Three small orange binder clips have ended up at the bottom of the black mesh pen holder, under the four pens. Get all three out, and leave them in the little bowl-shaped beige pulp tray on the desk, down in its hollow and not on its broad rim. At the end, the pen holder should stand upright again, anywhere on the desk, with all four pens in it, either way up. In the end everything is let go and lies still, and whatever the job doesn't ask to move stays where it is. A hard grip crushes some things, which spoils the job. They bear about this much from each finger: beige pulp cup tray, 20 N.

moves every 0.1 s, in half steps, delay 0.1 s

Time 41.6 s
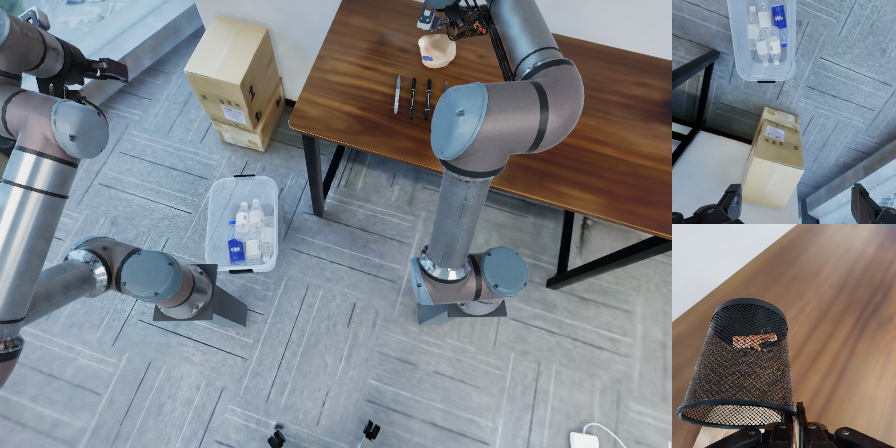C569 R586700467554584501524486404005 L374663396499587549400500498088

R484530495510500457495
R486524497509500463495
R488518497509500467495
R490514499507500471495
R492510499508500475495
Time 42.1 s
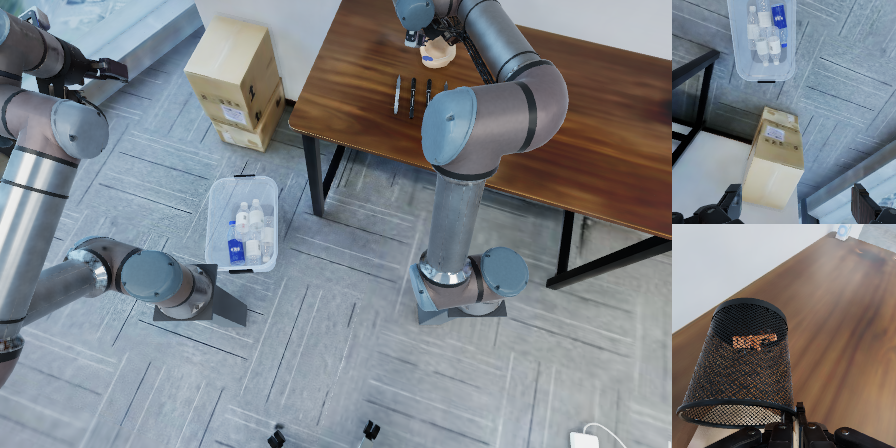C569 R584704466570572505521486403005 L374663396499587549400500498088

R492508499506500475495
R492506499506500477495
R492506499506500477495
R492506497506500477495
R492506497506500477495
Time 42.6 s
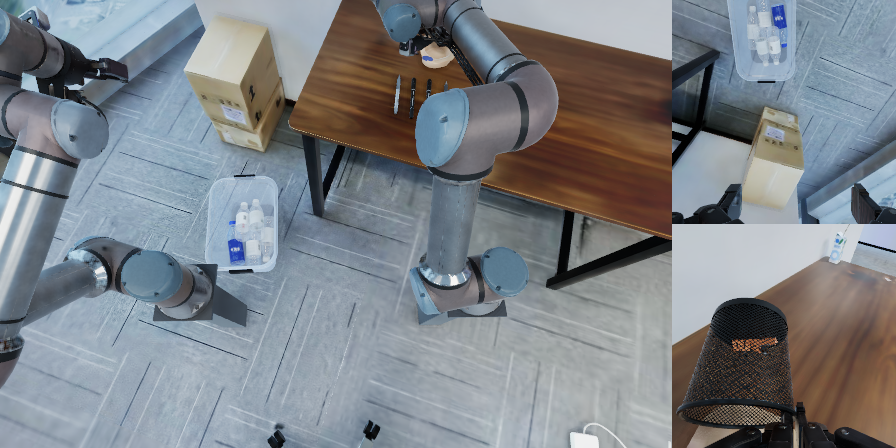C569 R582705466578562507519487403005 L374663396499587549400500498088

R492506497504500478495
R492506497504500478495
R494504497504500480495
R496504498503500484495
R498502498503500490495
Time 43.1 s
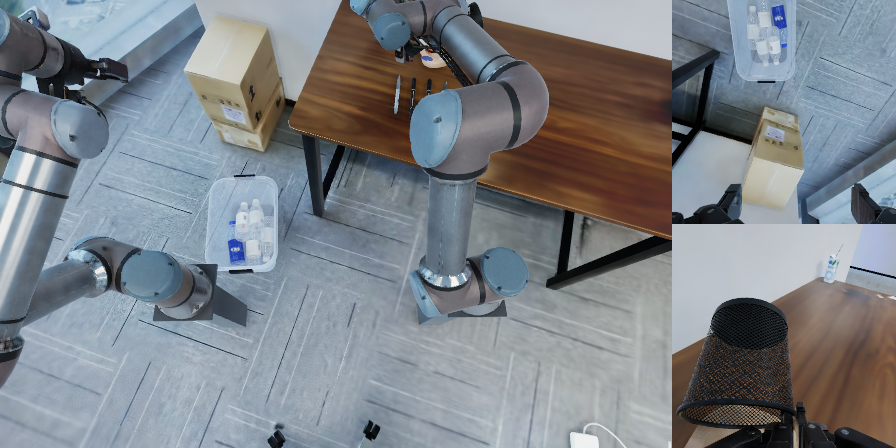C569 R581706466584553508518487402005 L374663396499587549400500498088

hold
hold
hold
hold
hold
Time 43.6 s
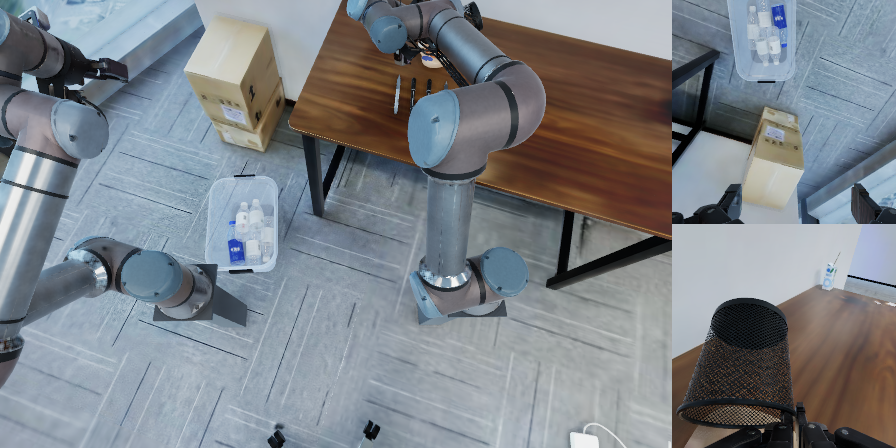C569 R581706465586551509517488402005 L374663396499587549400500498088

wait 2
R500488500498500504495
R502476502497500510495
R496456496492500525495
R491434491492500539495
R466426475487500559495
R444426459485500576495
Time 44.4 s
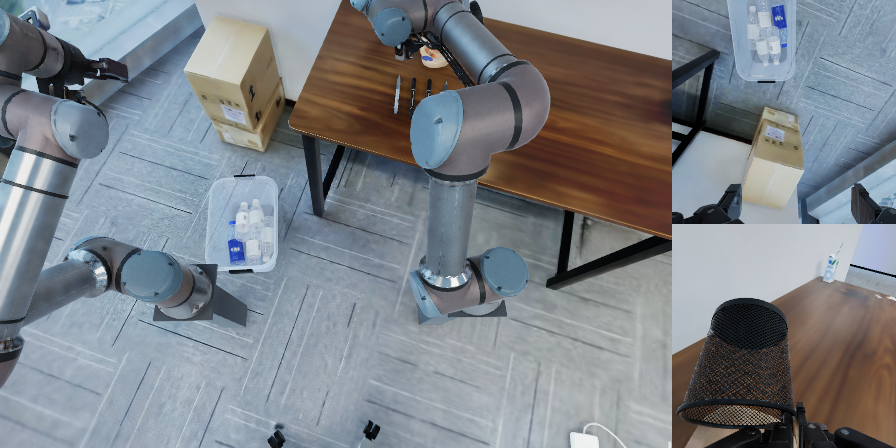C569 R580702465580560507519486403005 L374663396499587549400500498088

R414432442480498592495
R393438428479498604495
R374448417476498611495
R363454412476500615495
R357460409475500617495
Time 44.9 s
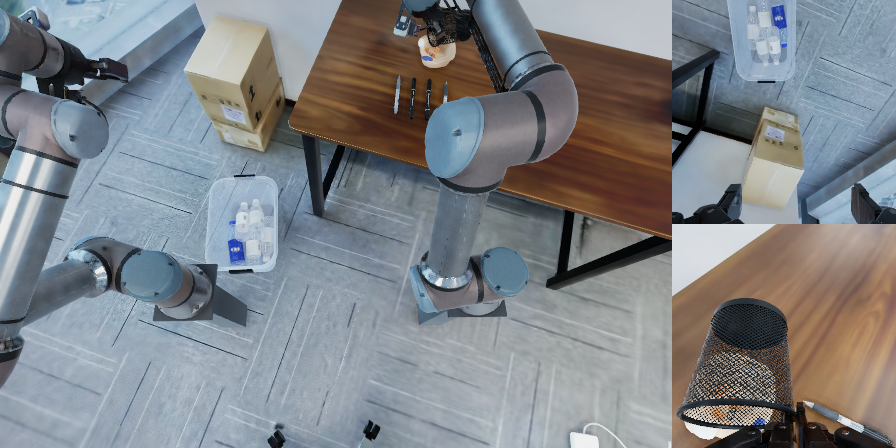C569 R566695455540591497526485405005 L374663396499587549400500498088

R353464407475500617495
R351470407475500617495
R353476407475500617495
R355486409475500617495
R357492411475502617495
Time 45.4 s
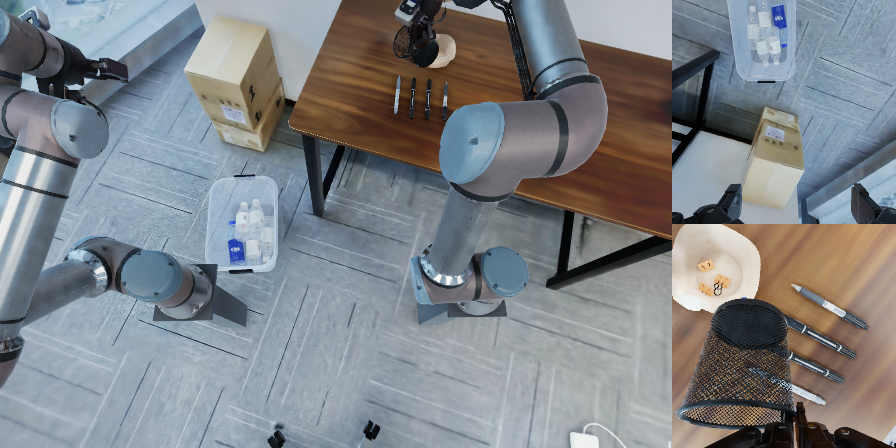C569 R544692440481597483534490406005 L374663396499587549400500498088

R364502416474502615495
R372512421476502611495
R394530435479502594495
R413544448483502578495
R443552465489502553495
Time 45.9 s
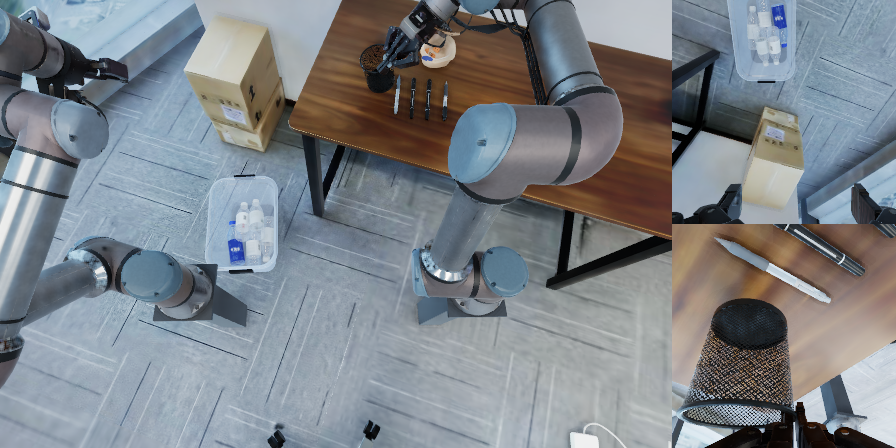C569 R525695428434569471538497407005 L374663396499587549400500498088

R464556479493502535495
R481550490496502518495
R492538497499502510495
R496524500
R500514500
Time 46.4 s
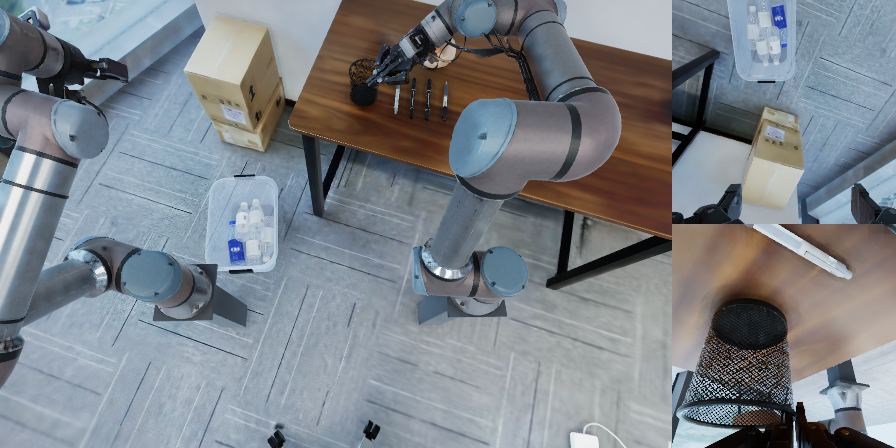C569 R521702425424558470537500407005 L374663396499587549400500498088

R500508502500500502523
R500504502500500500523
R500502502500500500523
R500502502500500500523
R500500502500500500511
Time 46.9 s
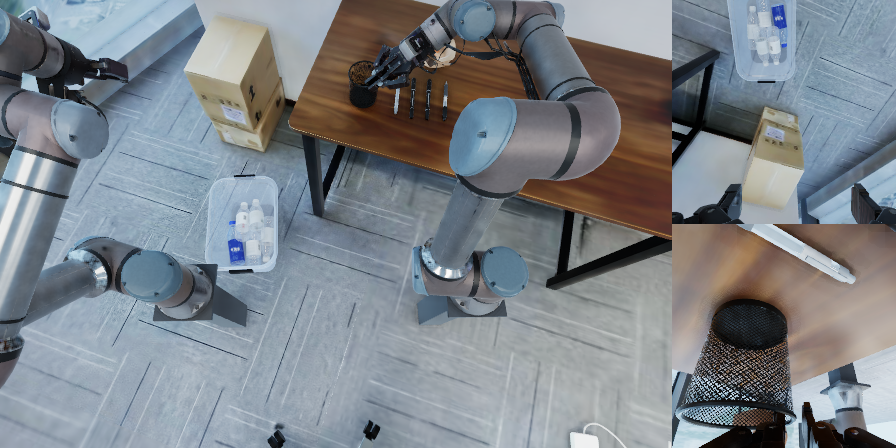C569 R520703425424557470537500407028 L374663396499587549400500498088

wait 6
R506488501
R512478503
R527452512498506496500
R542432518493510493500
R551430525484526479500
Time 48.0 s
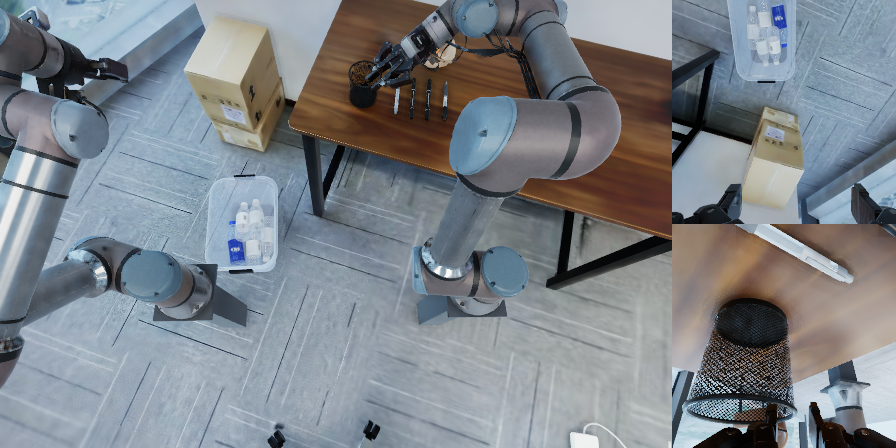C569 R522700426424558470536499407028 L374663396499587549400500498088

R557436531475540468500
R557460535466558455500
R558480539459570446500
R554500541454578440505
R552514543450584436505
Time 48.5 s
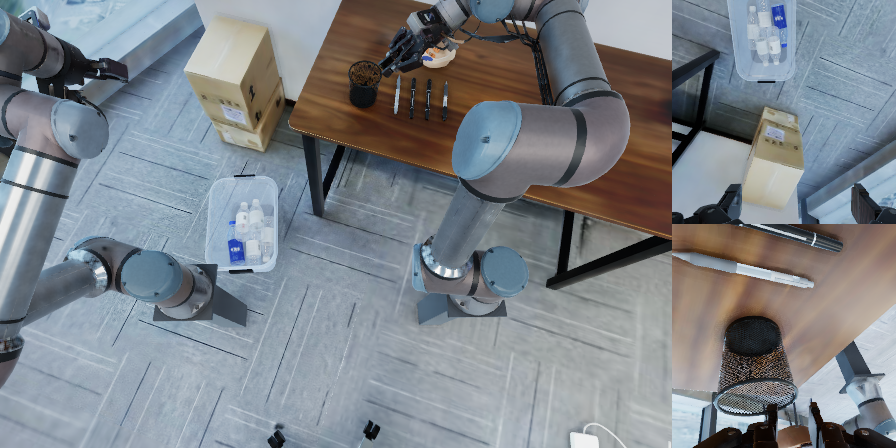C569 R531693431430568478509478403028 L374663396499587549400500498088

R548526542450586434506
R546532540448588433506
R544536540448588433500
R542542540448588433500
R538546539448588433500
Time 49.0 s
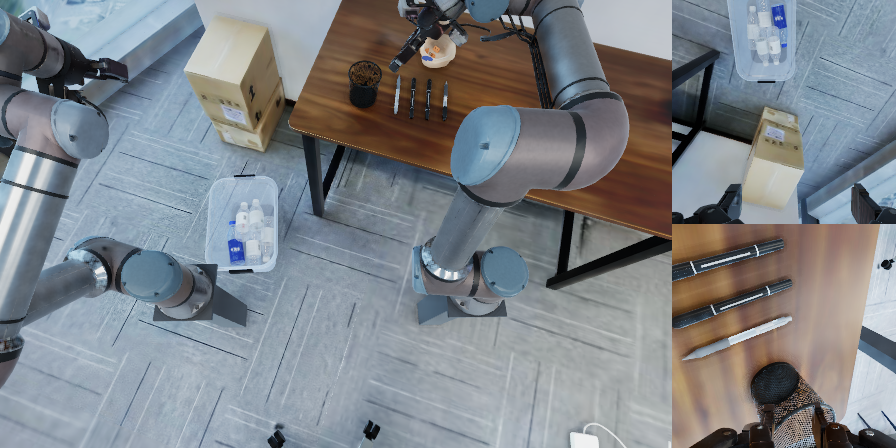C569 R538698437449585484456459420034 L374663396499587549400500498088

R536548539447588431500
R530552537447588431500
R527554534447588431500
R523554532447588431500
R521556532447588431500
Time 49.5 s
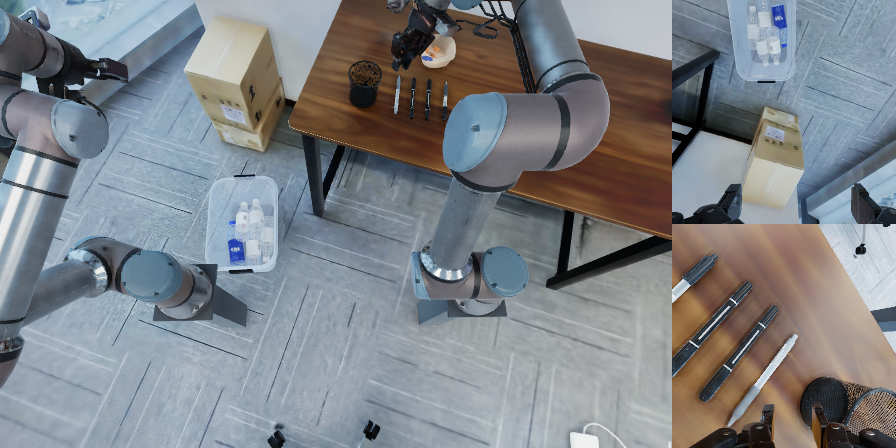C569 R543705443473593476414466462034 L374663396499587549400500498088

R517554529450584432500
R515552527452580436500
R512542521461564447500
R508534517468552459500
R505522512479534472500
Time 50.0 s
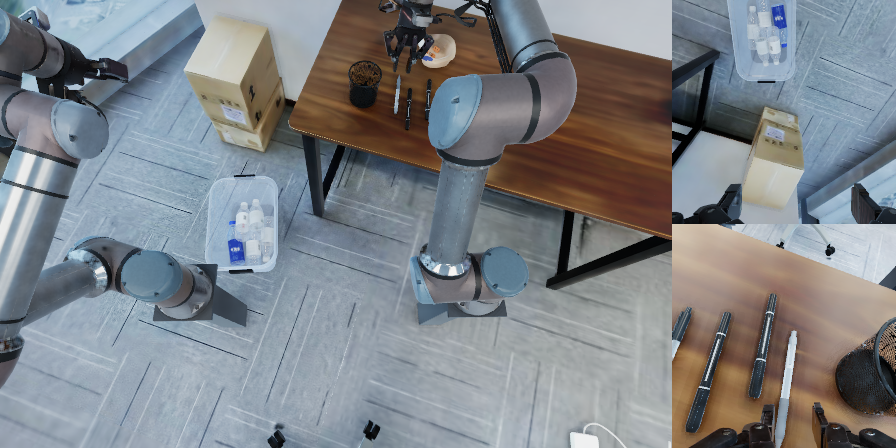C569 R545712447490591461400492506034 L374663396499587549400500498088

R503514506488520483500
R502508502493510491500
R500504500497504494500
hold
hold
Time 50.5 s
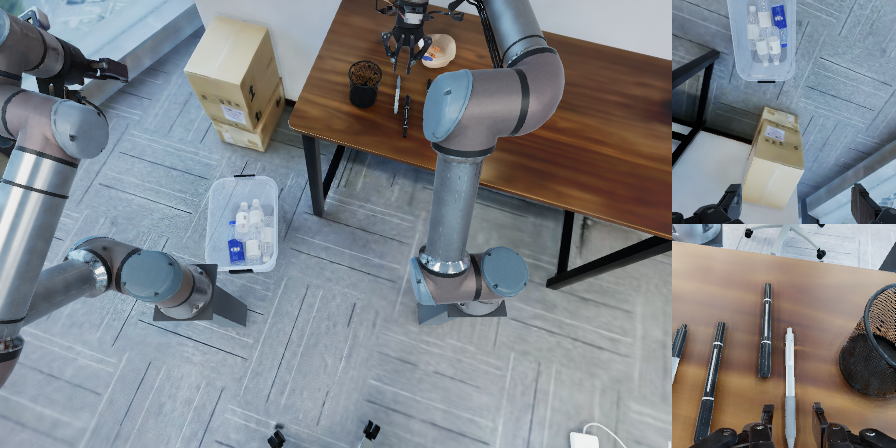C569 R545714448493590457401500515034 L374663396499587549400500498088

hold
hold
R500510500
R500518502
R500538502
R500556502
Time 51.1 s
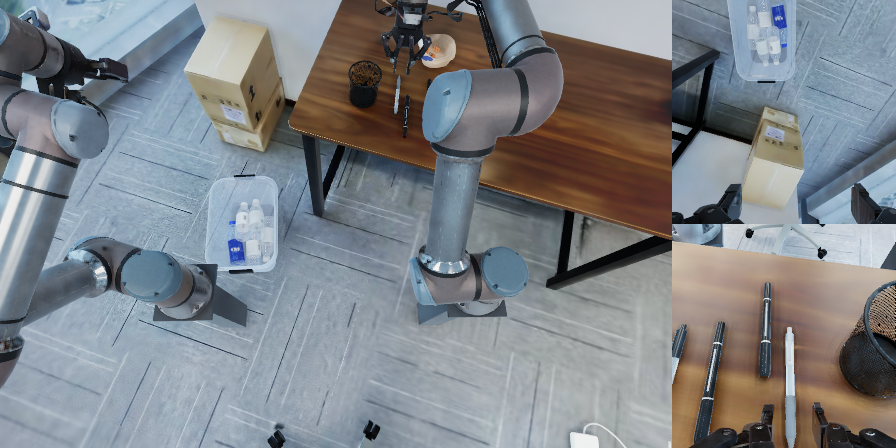C569 R545715448494590457401501515034 L374663396499587549400500498088

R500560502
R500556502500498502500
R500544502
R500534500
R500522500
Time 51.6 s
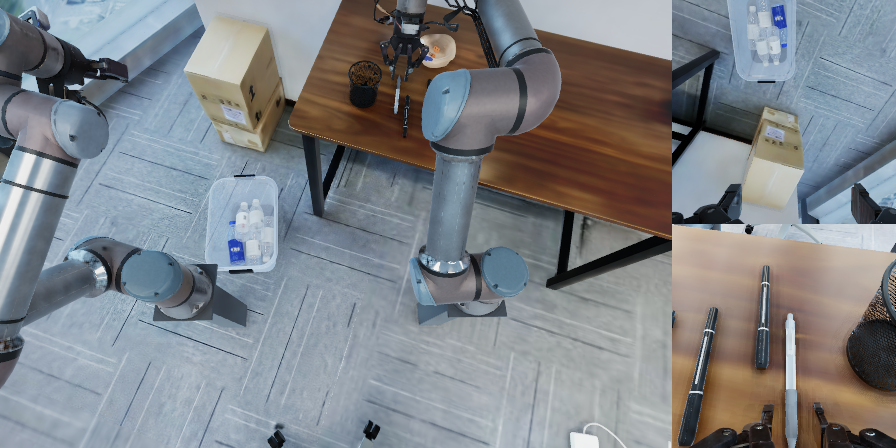C569 R545723448494590457401500514034 L374663396499587549400500498088

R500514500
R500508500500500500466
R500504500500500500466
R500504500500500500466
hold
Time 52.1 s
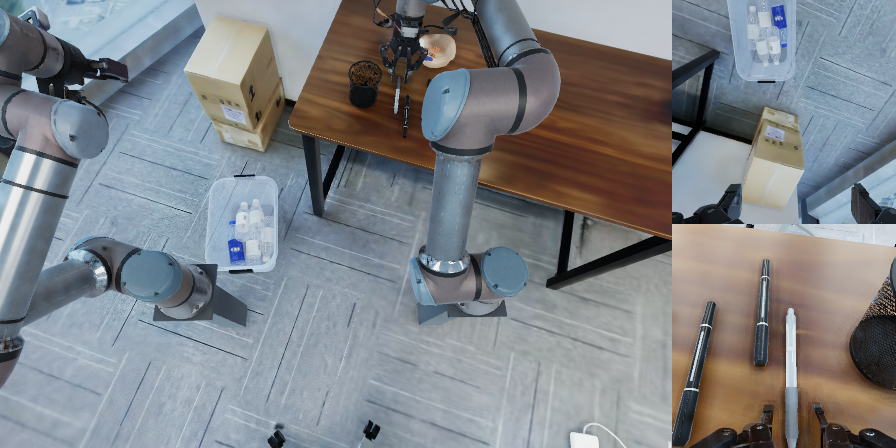C569 R545724448494590457401500514020 L374663396499587549400500498088

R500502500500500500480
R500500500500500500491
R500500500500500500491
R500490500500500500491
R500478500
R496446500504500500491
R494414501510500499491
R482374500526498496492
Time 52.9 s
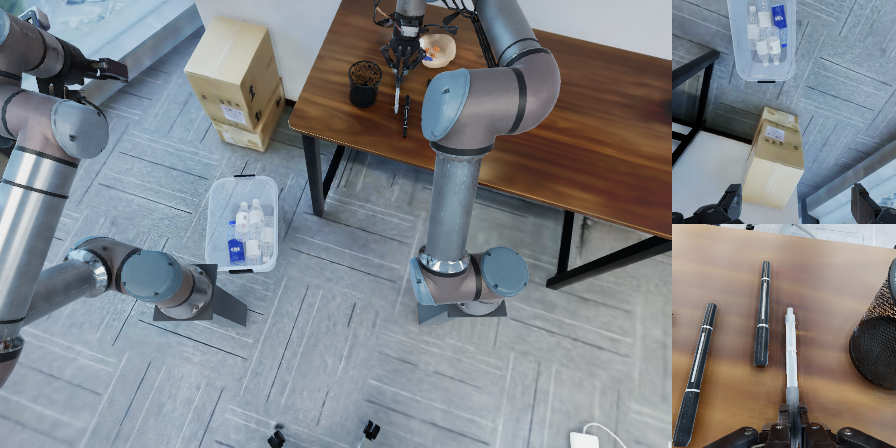C569 R545722448494590457401500514009 L374663396499587549400500498088

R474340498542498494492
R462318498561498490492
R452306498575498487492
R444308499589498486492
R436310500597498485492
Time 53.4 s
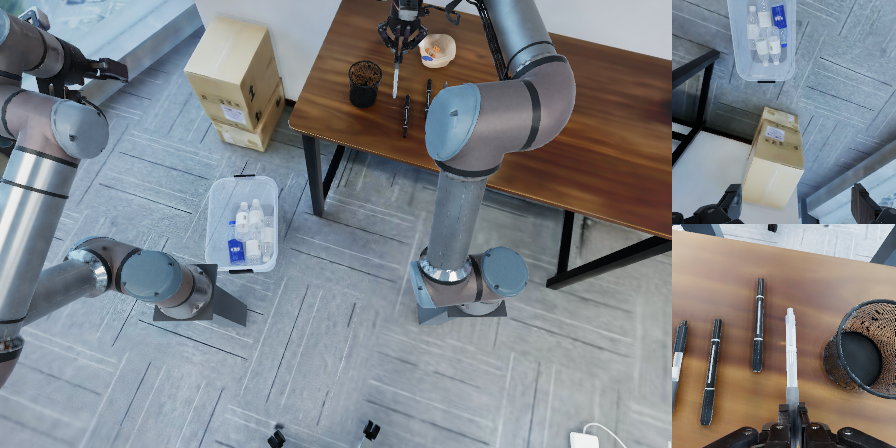C569 R540698449499598483401501513009 L374663396499587549400500498088

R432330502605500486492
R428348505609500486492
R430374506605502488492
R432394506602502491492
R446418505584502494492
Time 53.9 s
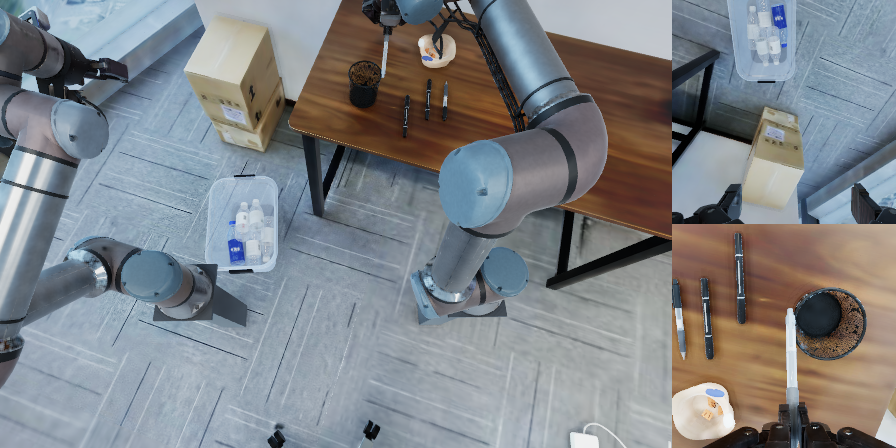C569 R529676450507593536401502513009 L374663396499587549400500498088

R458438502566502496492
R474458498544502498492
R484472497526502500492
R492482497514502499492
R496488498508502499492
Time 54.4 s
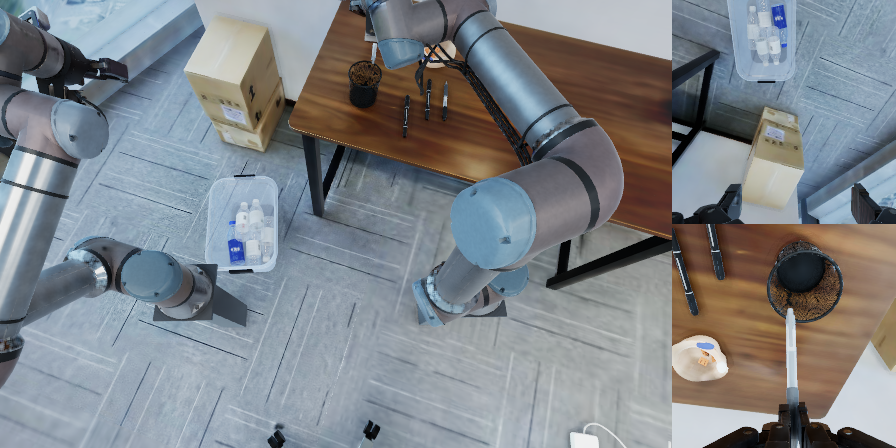C569 R524670451509580559401500514009 L374663396499587549400500498088

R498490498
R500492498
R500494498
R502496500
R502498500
